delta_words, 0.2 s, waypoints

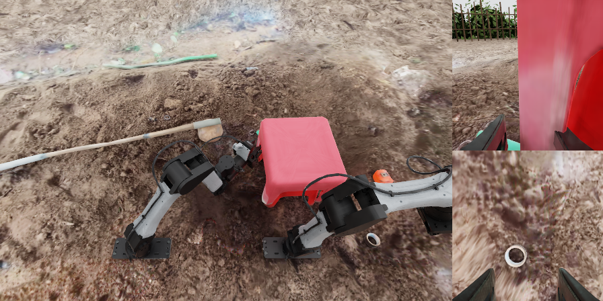R 584 690 195, 35 93 -12, -9 -10 -99, 46. L 123 801 556, 68 -14 72, 72 -1 -69, 32. Camera 1296, 0 84 55, 100 0 0

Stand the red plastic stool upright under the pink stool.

R right 0 tipaway 0 open 1 L left 37 up 18 near 29 tipnear 2 tipleft 2 open 1
